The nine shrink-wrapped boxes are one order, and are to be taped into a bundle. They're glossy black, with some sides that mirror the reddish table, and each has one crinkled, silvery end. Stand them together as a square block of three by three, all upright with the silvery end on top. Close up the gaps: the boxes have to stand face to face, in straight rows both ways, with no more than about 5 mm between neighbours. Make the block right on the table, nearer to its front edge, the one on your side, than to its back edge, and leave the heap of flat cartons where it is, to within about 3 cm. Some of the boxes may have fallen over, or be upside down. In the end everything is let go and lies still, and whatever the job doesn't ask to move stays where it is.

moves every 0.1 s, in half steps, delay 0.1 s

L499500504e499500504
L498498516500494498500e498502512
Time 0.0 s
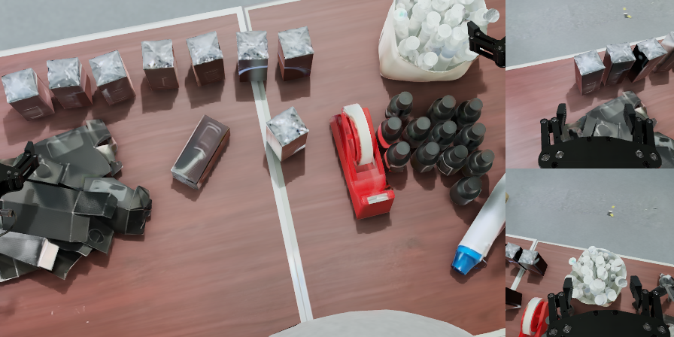C578 R576739351466558574591499542070e584735233 L413775318508557582600497493070e435731191

L495496532499486496500e496504524
L497496544497482493500e495506536
L498496552497480493500e495506546
L502498555493478493500e494506554
L506500554489478492500e493504560
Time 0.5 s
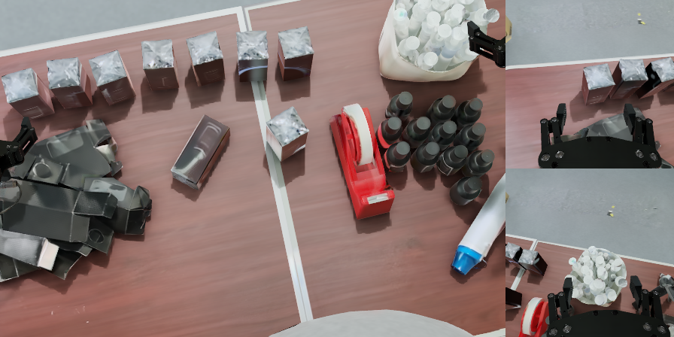C578 R576739351466558574591499542070e584735233 L412775326498560580599492508070e434732198

L510498552488480496500e493500562
L512500544486484500500e492498564
L515500537482488501500e493496562
L514496530481490503500e493492560
L514492526485492506500e492492551
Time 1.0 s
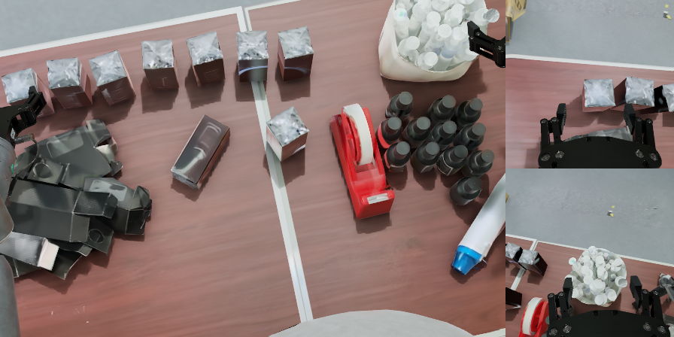C578 R576739351466558574591499542070e584735233 L413776336487571569597494525070e432732212

L511492518487494506500e494492542
L508494511489498506500e497492532
L505494509493500503500e499496520
L505498507e499498510
hold
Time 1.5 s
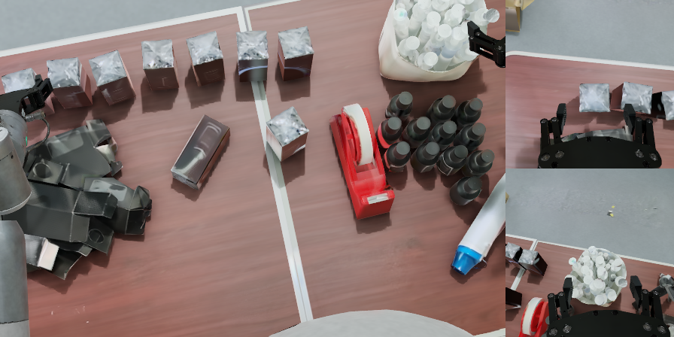C578 R576739351466558574591499542070e584735233 L415775339481577561596500529070e431731220

hold
hold
hold
L497516504500498500487
L495530505500498500487
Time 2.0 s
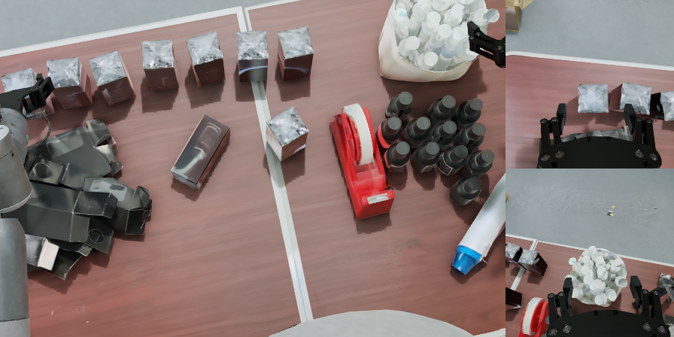C578 R576739351466558574591499542070e584735233 L415776339481577561596500530068e431730221

L497540506500500500490
L499540508
L497540506
Re513498496 L497538508
Re515498496 L497528506
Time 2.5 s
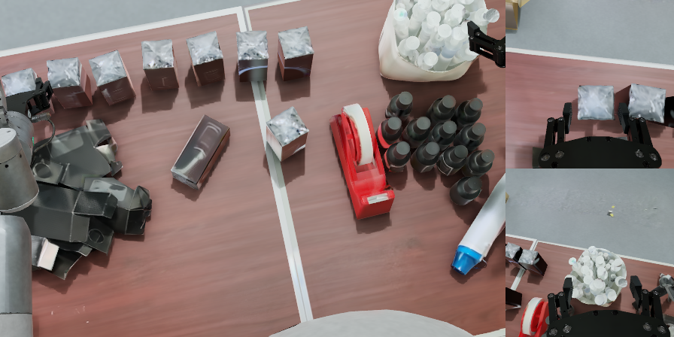C578 R576738351466558574591499542070e584735233 L414785341481576562595500530057e431730222

L499518504
L501508504500500500460
L504504503500500500460
L504500503500500500460
L502500500500500500460
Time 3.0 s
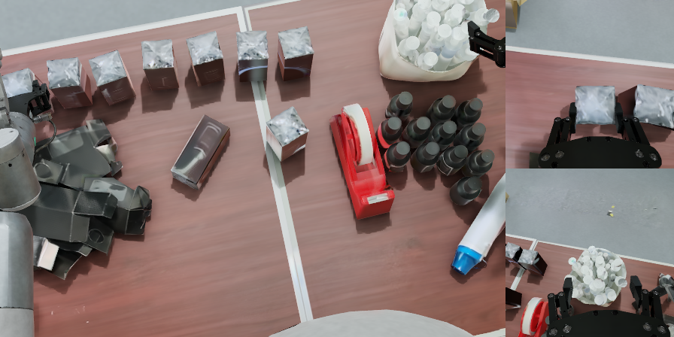C578 R576739351466558574591499543070e585735233 L414788342480576561595500530043e431730223

L502500500500500500460
L502500500500500500460
L502478500
L502456500
R486506496500490498500 L494434497502510502490e467486489
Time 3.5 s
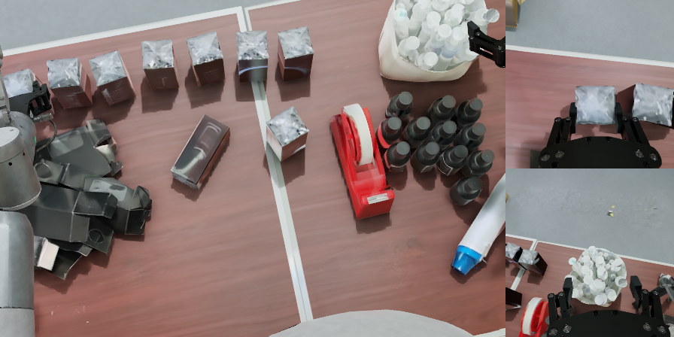C578 R576739351466558574591499542070e586735233 L414786341480577561595501530043e430729222

R475512492499480496500 L488428488501518506490e444476480
R477514491497482495500 L478438485501516508490
R473514490499480494500 L494444475499520506490
R463518488499474494500 L506444460497526506490
R463520488497474493500e550484503 L504444458499524508490
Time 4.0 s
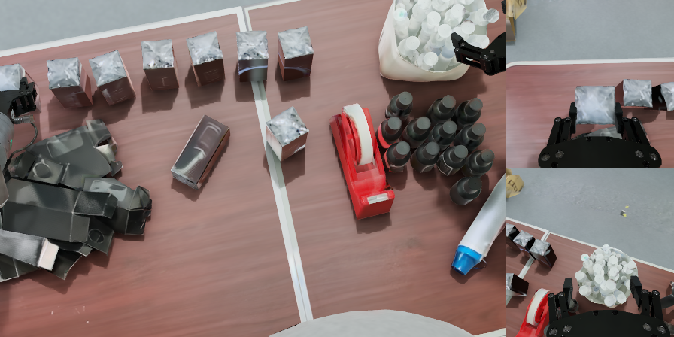C578 R569741349457560568583496556070e591734233 L414771337488577563599504515043e420725218

R463520488497474493500e556480506 L517456454499526508490
R464524484497470491500 L530462448497528506490e434446454
R466522487497474493500 L527472454497524506490e437444462
R465518489499476494500 L529478456497526508490
R459518488499472494500e543478521 L549484455497530504490
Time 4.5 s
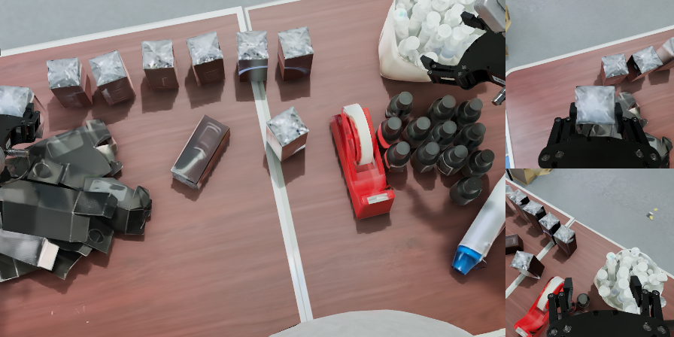C578 R560746345446564555567494574070e601730235 L420761326499578563599508492043e407715208

R461516488499474494500e547474523 L548488461498526502490
R469520489499474492500 L550494463498524502490
R461518488499472494500 L560498466498528502490e471458494
R463516490497474493500 L562500467498528502490e472458498
R463516490499476494500e531472535 L557500472497526504490
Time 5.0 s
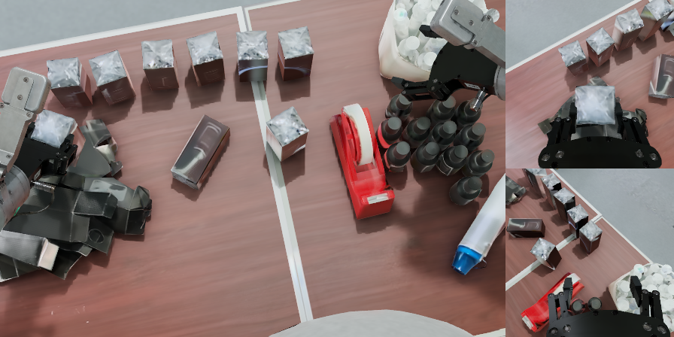C578 R549751342437567539547492588070e608725241 L435760317513579560595508468043e400706204

R463518490499474494500e533468537 L564500475498526502490
R467522489499474492500 L568502476498526500490
R463518490499474494500 L568504478498528498490
R463518490499474494500e510476544 L570506480498528498490e493488519
R463518492499474494500e513472546 L569506482500526500490
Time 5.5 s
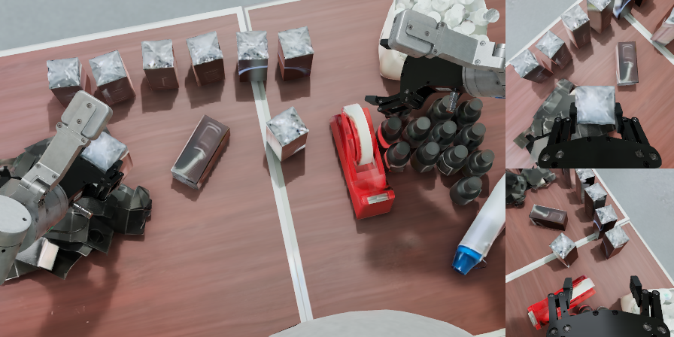C578 R539756338434571523525492596070e612721250 L451762310527581553584507447043e397703206

R467518493499474492500 L569506482500528498490
R465518491499474494500 L574508481499528496490
R463518492501474494500 L569510482498526498490
R461520490499472494500e495474550 L569514482500526498490
R461520490499472494500e494468554 L570516480501528496490
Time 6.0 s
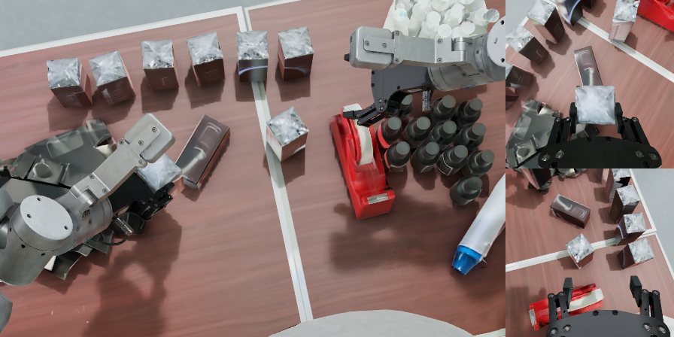C578 R530761335434575506502493600070e610717260 L469765305539581544569505428043e398703212

R472520496501474492500 L568516480499526496490
R469520493499474494500 L565518482499526496490
R465522493499472494500 L568522480499528496490
R466520495499474496500e476474549 L560522479499526496490
R469520493499474496500e476470551 L558526480501526496490
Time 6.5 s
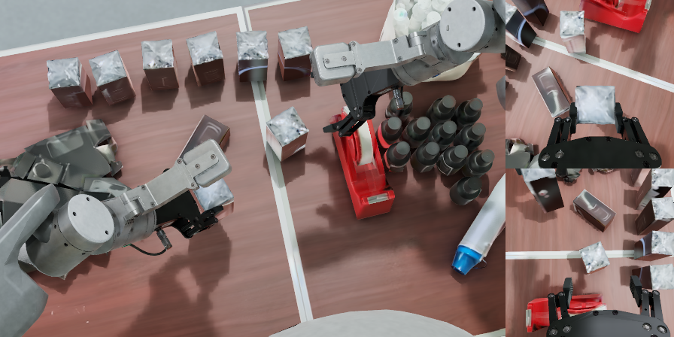C578 R522768332439578489477495597070e605713271 L486770299551580532550502413043e401706219

R480524497501474492500 L554532480501526496490
R474520496501476494500 L550530479499524496490
R482510499501484496500 L530518490500514498490
R488508500500488498500e488474528 L521516495500512498490
R490512499498488498500e489470531 L521522493500512498490
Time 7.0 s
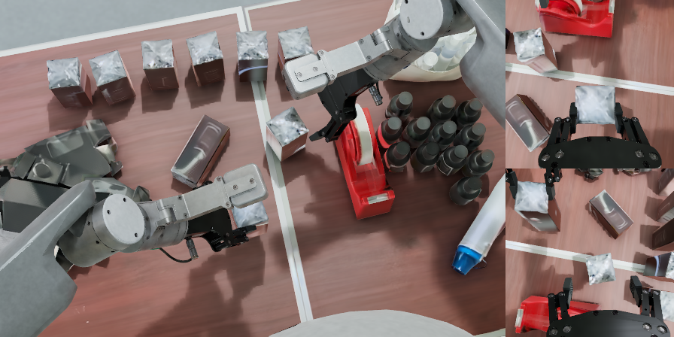C578 R516773330445580478460497591070e598709280 L497777295559578521533501406043e405709225

R498512502501488494500 L521522493500512498490
R494506501501490496500 L519518495500510498490
R492506499500490498500 L512514498500508498490
R492506501500492500500e491476521 L510510498500506498490
R494504501e497472522 L509508497
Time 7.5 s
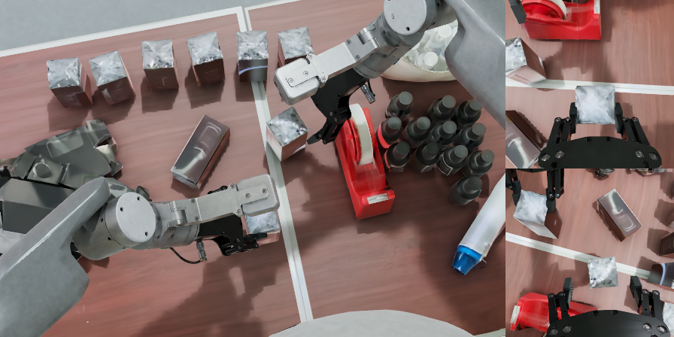C578 R515775329449581473452499588070e595705284 L501782293561577516525501403043e407711227

R503504507503494496500 L510508498500504498490
R501504504500494498500 L510508498500506498490
R494502499500494498500 L509508497
R494502499e496480514 L506506499500504500490
Re498480512 L504504499
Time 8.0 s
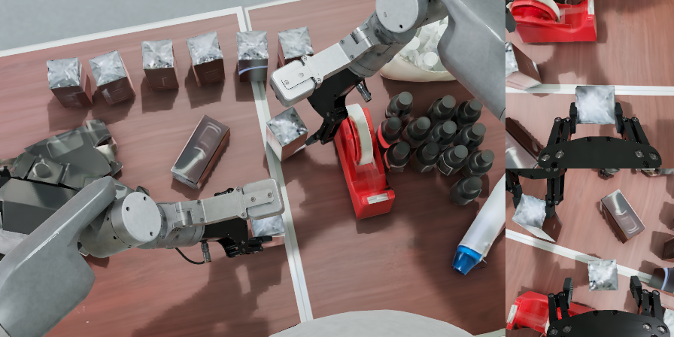C578 R514777329451582470448500586070e594701287 L503784293563577514521500402043e408712229

R505500505
R503498505
hold
hold
hold
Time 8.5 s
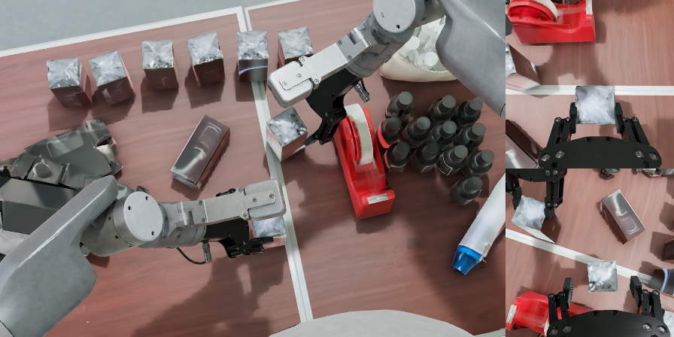C578 R514777329451582471448500585070e593700289 L503784292563577513520500402043e409712229

R494530501 L500508500
R488558500 L498518500
R487558494 L496518497
R489544492 L498514498
R491540495500498500500 L500512498
R493532493e477498507 L500508498
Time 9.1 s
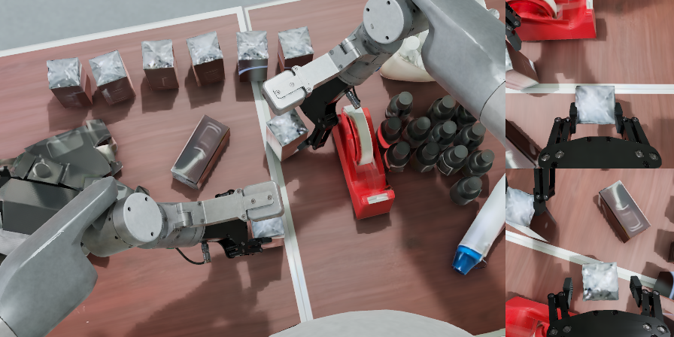C578 R512787329451582471448499585070e588702289 L503787293563577513520501402043e409712229

R495522495e485494508 L500506498
R500508502500498498460 L500502500500500500514
R496502499500500500460 L500502498500500500512
R496500499500500500460 L500502498500500500510
R498500500500500500460
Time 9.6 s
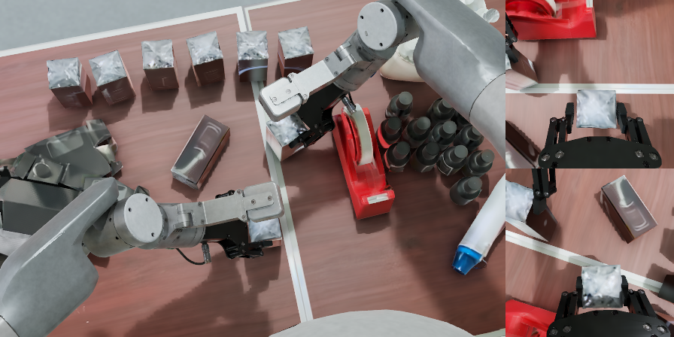C578 R511791329452582470447500585042e585702289 L503788293563577513520501402052e410713229

R498500500500500500460
R498500498500500500460
hold
R498486500 L500490500
R500474500 L500478500
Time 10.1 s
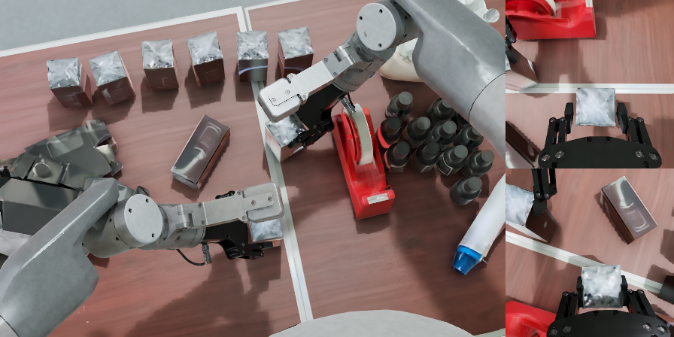C578 R511791328452582470447500585041e585702289 L503788292563577513520501402053e409713229

R500458502 L500460502
R499448504 L497448504
R500458502 L495458505508510503517
R502476500502504502490e521478507 L493476505513520508517
R503486496e523478506 L491484507516528513512
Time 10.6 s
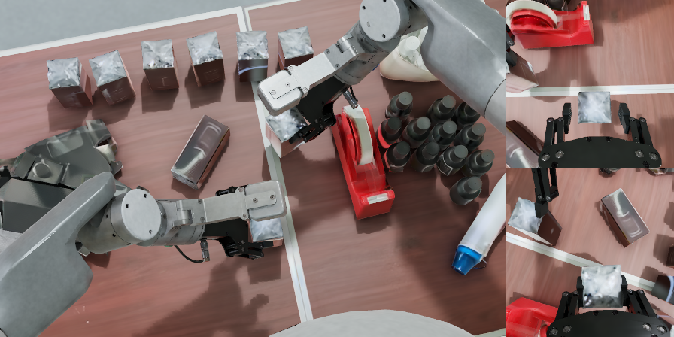C578 R511782328451582470448500585040e590699290 L503780292562577512515504401063e407710230

R509486495500504498490 L491480509520532515500
R505484493500506500490 L488480510522532515500
R505486491500506500490 L488482510520532513500
R506488489500506500490 L486484512520532513500
R504488486500506502490 L484486514520532515500
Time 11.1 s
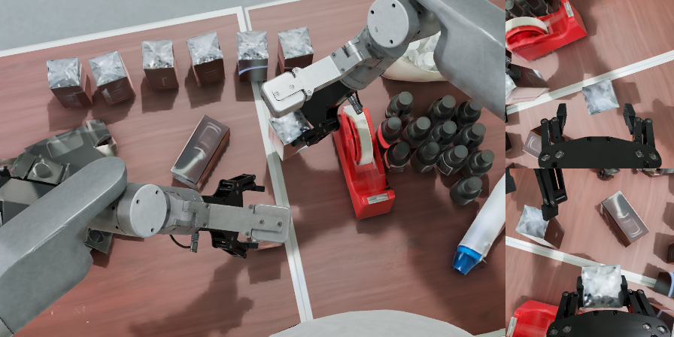C578 R512779326450582473452500588040e596696290 L500776294555583510486521403069e406704236

R506488485500506502490 L484488512520532515500
R507490483500506500490e529484494 L486488514520532515500
R507490483500506500490e527484494 L484490514520530513500
R509492483502506500490 L484492514520532513500
R509492481502506502490 L480496511518532515500
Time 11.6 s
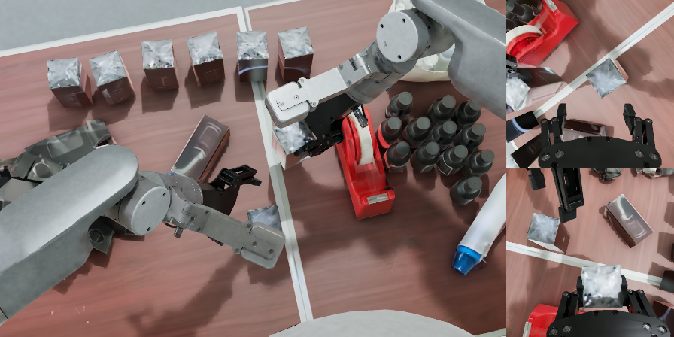C578 R513777322449582476456499590040e602694288 L496774297547588511456534417069e405699241

R510494475500506502490 L480498515520530515500
R509496477498506500490 L482500515520530515500
R508498477500506500490 L482500513520532515500
R508498477500506500490 L482502513520532515500
R510500473500506500490 L482504513518532513500
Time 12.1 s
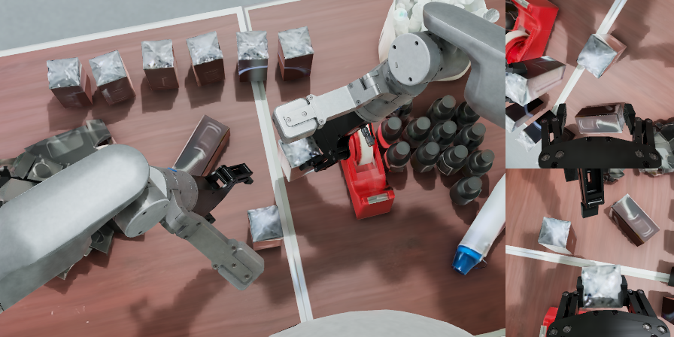C578 R516776317447582478461499592040e608693284 L491775300538591515430539440069e405695244

R508502475500508502490 L482506513518532513500
R508504473500508502490 L479508517520530515500
R510506473500506500490 L480510515520530515500
R510506471498506500490 L482510515520530513500
R510508471498506500490 L482512515520530513500
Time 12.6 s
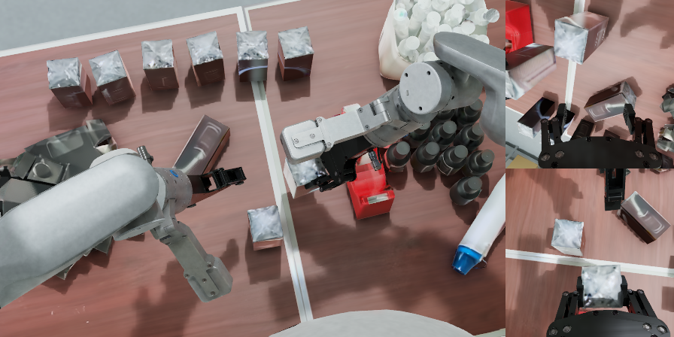C578 R518777310446582482467499594040e614693280 L487777303532592521412537470069e404692245

R510510471500506500490 L478514515518530515500
R508512471500508500490 L478518513518530515500
R508516471498508500490 L480518515520530515500
R508516471498506500490 L480520513518530515500
R508516473500506500490 L478522515518530515500
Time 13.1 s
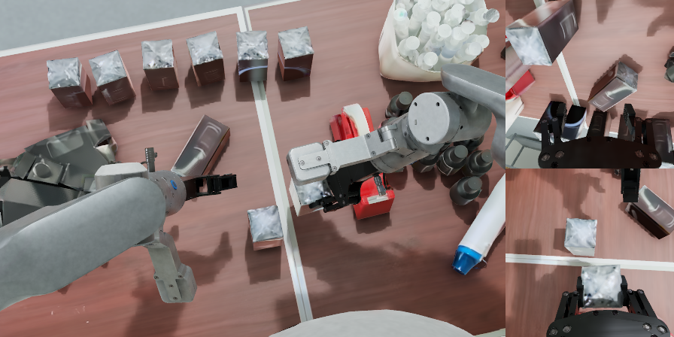C578 R520780304445582485473499596040e618694276 L482781307527592529404528503069e404691246

R508518473500506500490 L479526517520530515500
R508518473498506500490 L480528515518530513500
R508518477 L482530513518530513500
R505514481500504500490 L482530513516526513500
R502510486e506510485 L489524508511516510500
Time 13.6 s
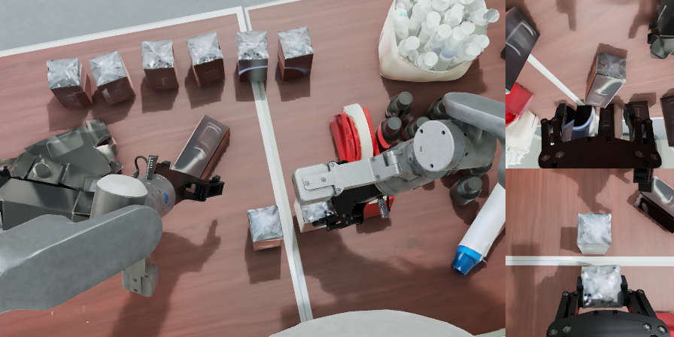C578 R521784299444582488477499597041e621695273 L478788310525589538406513533069e404690246

R502508488498504500490e504510488 L493518509509512507500
R501504494 L497516508507512505500
R501502496 L495518505505508505500
R500502498 L495514505506506503500
R500502498 L497512504504506503500
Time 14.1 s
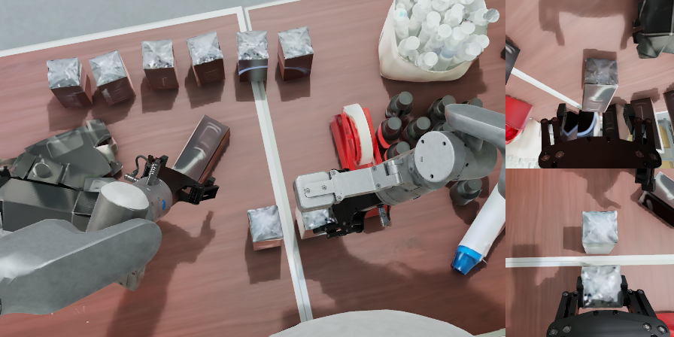C578 R522786297444582488479500598041e621696271 L476792312525587542410505543069e405691247

R499502496502502500490 L495512503504506503500
L497510506504506503500
R501502494 L497512504504506503500
L499506504
hold
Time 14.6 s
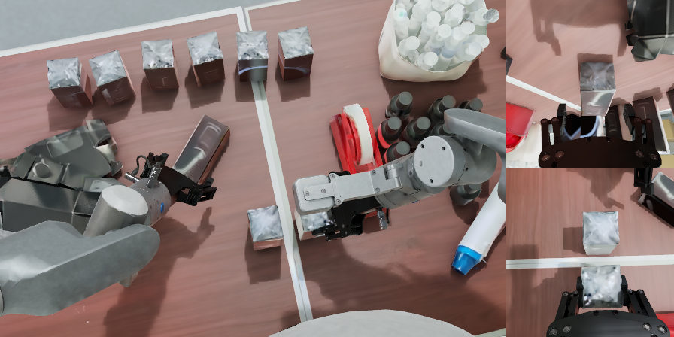C578 R521786296444582489480499598041e621697271 L476795313525587543413501549069e406692248

hold
hold
R478510499 L497528504500500500491
R456522497 L495556503500502500491
R458520494 L498560500500502502494
R477514494 L502548502
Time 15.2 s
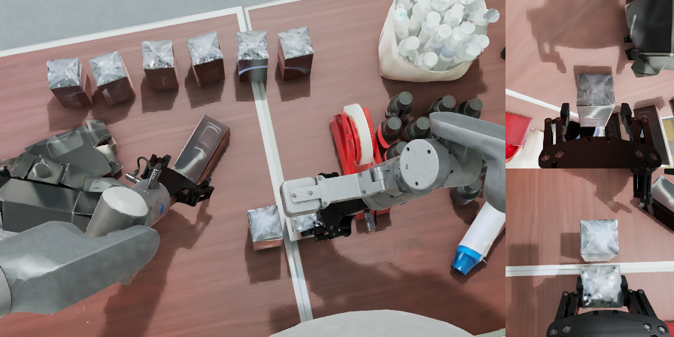C578 R517789296444582490480499598041e619699272 L475802314525586543413501549062e408694249

R492508499 L504530503
R494504499 L502520502
R498502500498500500514 L500510500498500500460
R498502500498500500513 L502504500500500500460
R498500500500500500511 L500500500500500500460
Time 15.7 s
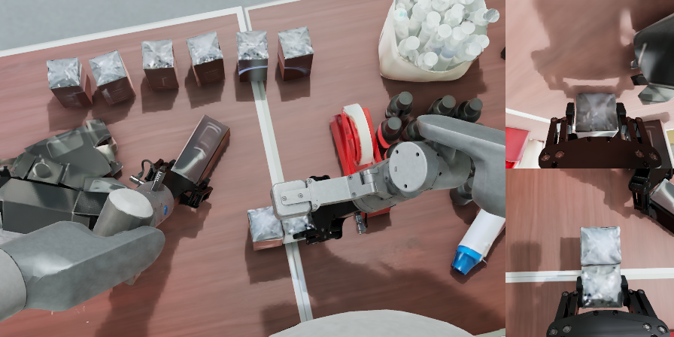C578 R515790296444582489480499598046e617701273 L476807314525587543413501550047e411697250

L500500500500500500460
L500500500500500500460
L498500500500500500460
hold
R500490500 L500488500
R500478500 L500474500
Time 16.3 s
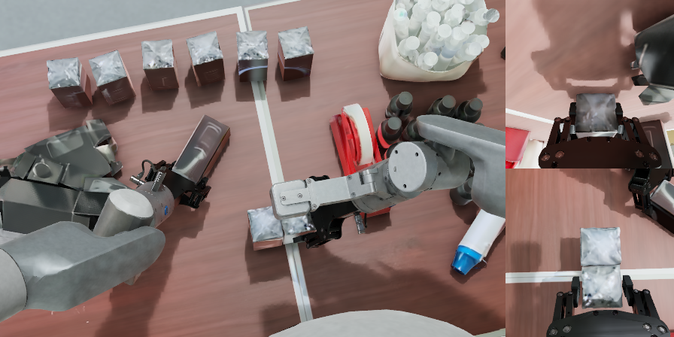C578 R515790296444582489480499598052e617700273 L476807314525587543413501550043e411697250

R500462502 L499456504
R501450504 L499446506
R501458506500508500500 L499452504495492493490
R500472510502516500500 L500460500486482488490
R500480510502522502500 L501464494480476485490
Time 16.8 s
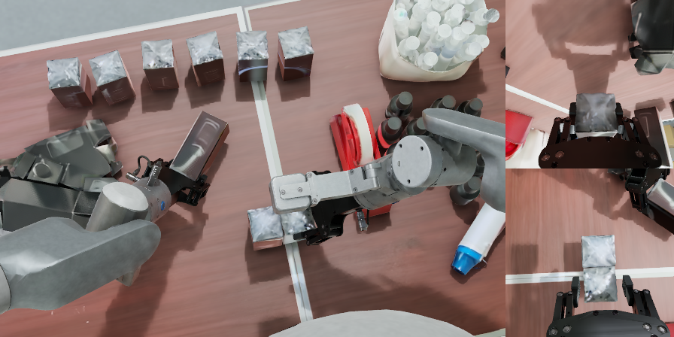C578 R514782296444582491484499599052e619698272 L476799313526588540411505546043e407693249

R503478509500522502500 L501462492480474483490
R504478513500522500500 L502464488480474483490
R502478516502524502500e512510475 L502466484478474483490
R501480518502524502500e510514475 L505468482478474483490
R504482517500524502500 L503470482478474483490
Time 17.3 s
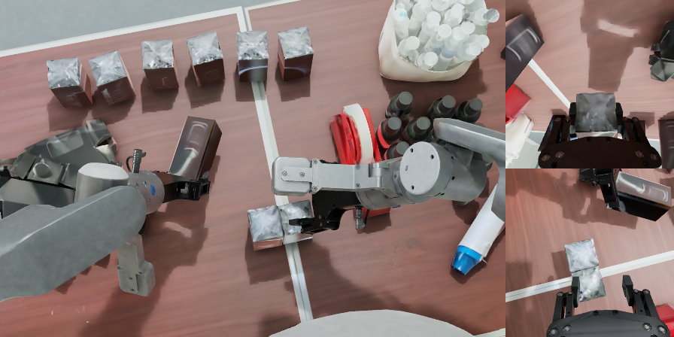C578 R514776300442581504504498600052e622698268 L477791309532591528406527521043e404691246

R503482523500524502500 L505474479478474483490
R502482525500524502500 L506478477478474485490
R502484527500524500500 L506480475478474485490
R502484529500524500500 L508482477478474483490
R500484530502524502500 L507486479478474483490
